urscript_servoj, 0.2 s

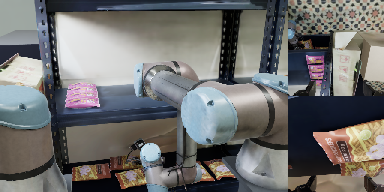R joints 97 5 88 -233 -103 11, 655 -120 86, 78 -13 -61, 17 99 0, 88. L joints 71 -126 113 -102 -82 -15, 371 327 834, 45 0 -89, 2 100 1, 87. Camera -526 140 820, 93 -19 -31, -20 -98 0
servoj([1.6875, 0.0789, 1.5404, -4.0700, -1.7891, 0.1954]) # right
rq_move(0) # right
servoj([1.2460, -2.2033, 1.9730, -1.7779, -1.4291, -0.2583]) # left
rq_move(2) # left

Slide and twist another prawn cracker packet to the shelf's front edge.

servoj([1.7954, 0.0985, 1.4600, -3.9830, -1.8786, 0.2751]) # right
rq_move(0) # left
